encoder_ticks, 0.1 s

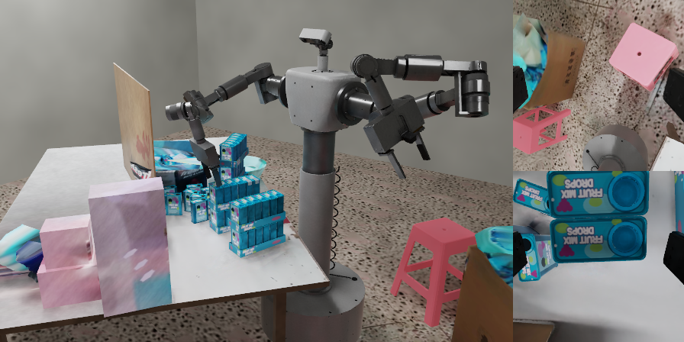R joints -19 93 39 -54 62 118 -126, 475 -105 231, -27 2 -96, 9 100 0, 94. L joints -75 26 59 -115 -113 120 -118, 254 686 479, -34 34 -87, 93 -4 -38, 94. Camera 1334 1479 922, -53 -78 -34, -83 56 0
1829,3108,2494,1430,2756,3387,614,94,1191,2341,2722,739,758,3416,704,94

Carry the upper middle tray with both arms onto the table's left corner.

1829,3108,2494,1430,2756,3387,614,93,1331,2491,2620,744,684,3395,635,94
